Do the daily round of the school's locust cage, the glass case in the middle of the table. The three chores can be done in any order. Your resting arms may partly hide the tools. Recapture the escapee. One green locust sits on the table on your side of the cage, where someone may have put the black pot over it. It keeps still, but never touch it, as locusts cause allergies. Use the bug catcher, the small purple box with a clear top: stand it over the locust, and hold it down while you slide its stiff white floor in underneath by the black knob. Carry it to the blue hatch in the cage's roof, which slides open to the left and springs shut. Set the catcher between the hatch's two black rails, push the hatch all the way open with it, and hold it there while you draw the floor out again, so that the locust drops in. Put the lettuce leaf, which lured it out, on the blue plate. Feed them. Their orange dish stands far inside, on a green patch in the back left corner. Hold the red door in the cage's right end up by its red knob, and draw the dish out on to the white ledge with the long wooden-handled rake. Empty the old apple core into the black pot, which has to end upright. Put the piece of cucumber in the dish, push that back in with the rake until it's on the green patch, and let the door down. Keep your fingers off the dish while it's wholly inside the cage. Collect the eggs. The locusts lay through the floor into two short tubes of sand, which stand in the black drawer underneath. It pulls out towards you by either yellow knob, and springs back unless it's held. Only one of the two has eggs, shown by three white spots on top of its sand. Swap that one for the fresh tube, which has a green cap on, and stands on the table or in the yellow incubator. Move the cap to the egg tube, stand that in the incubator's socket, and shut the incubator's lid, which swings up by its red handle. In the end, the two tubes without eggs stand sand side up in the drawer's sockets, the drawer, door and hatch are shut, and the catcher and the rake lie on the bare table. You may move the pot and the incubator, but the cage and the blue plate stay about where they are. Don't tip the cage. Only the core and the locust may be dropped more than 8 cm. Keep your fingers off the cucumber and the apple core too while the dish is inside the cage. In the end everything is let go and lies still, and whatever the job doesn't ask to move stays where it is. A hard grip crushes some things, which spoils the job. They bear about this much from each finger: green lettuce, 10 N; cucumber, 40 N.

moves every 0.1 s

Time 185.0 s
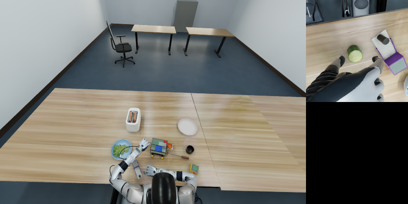C547 R503775300481597516403479513054e578738285 L498749345516596521557473578030e449726283

R501522502
R501516502
R502511503
R502506502
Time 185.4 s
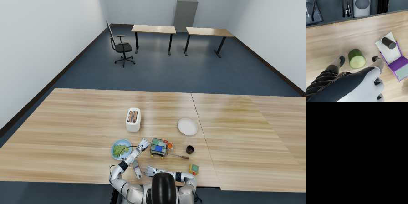C547 R503780300481597516403479513054e577740284 L498749345516596521557473578031e449726283

R501504501
R501502501501501499464
R501501502501501499464
R501501501500501499487
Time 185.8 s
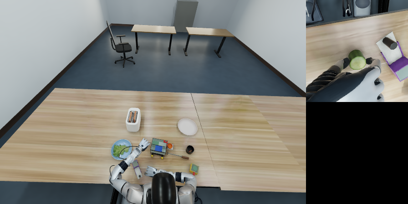C547 R503780300482597517403479513032e577740284 L498749345516596521557473578031e449726283

R501501501500500500488
R501501501500500500488
hold
hold
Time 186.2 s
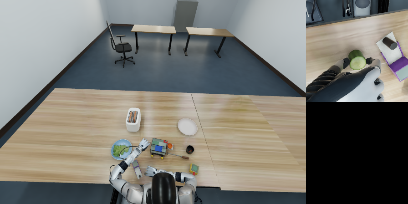C547 R503780300481597517403479513032e577740284 L498749345516596521557473578031e449726283

R500496500
R500491500
R504478503
R507468506500501500490
R517463510500506501490
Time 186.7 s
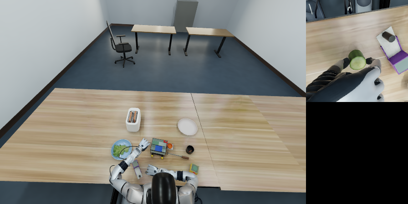C547 R506774301483597517403481514032e580737285 L498749345516596521557473578031e449726283

R524462512499511502490
R532471516499517501490
R532478516500520502490
R522488511500514502490
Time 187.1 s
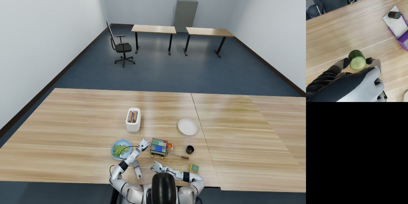C547 R517766306487597519407481532032e589732281 L498749345516596521557473578031e449726283

R523488513501515502490
R528489515501517501490
R524492511501514501490
R524490513502515501490e511495484
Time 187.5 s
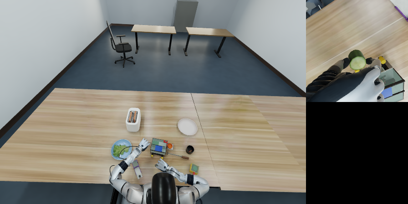C547 R525764309490597521414481548032e593730276 L498749345516596521557473578031e449726283

R529489515501517501490
R525491514501514500490
R526490515502515501490
R529490515501517501490
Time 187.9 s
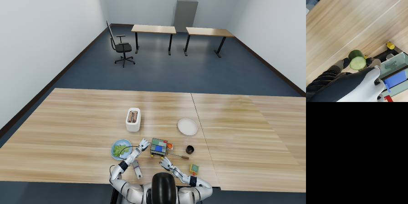C547 R535762313494597522424481563032e597727272 L498749345516596521557473578031e449726283

R525491512501515500490
R524490515502515501490
R529491517501518501490
R534491524501522500490
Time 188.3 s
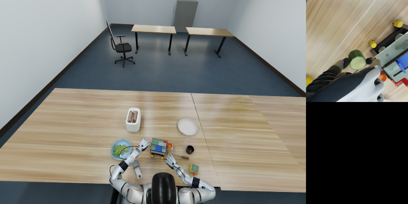C547 R544759318498597523439481577032e598725269 L498749345516596521557473578031e449726283

R530490528501523500490
R526492535501524500490e493511507
R524494539501524500490e488515513
R517495529502516499490
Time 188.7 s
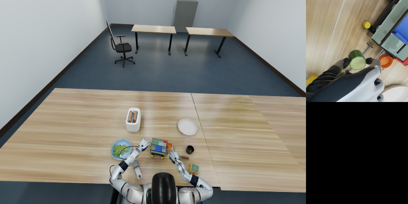C547 R551758328503598522460481590032e596728272 L498749345516596521557473578031e449726283

R513495531503515498490
R508497536502516498490
R506497538502516499490
R507501536500516498490
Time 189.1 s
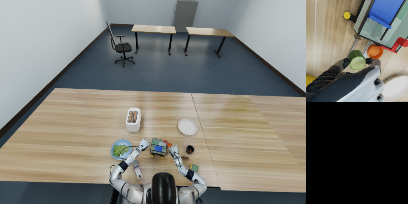C547 R552757340506597522475480595032e590732279 L498749345516596521557473578031e449726283

R506502534500514498490
R504501533501513498490
R506500528501512497490
R506499520501509498490
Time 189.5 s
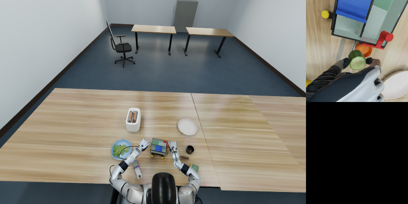C547 R551758349510598520488481597032e583733287 L498749345516596521557473578031e449726283

R506502515502507498490
R505504512502505499490
R503503512503504499490
R503501511503503499490
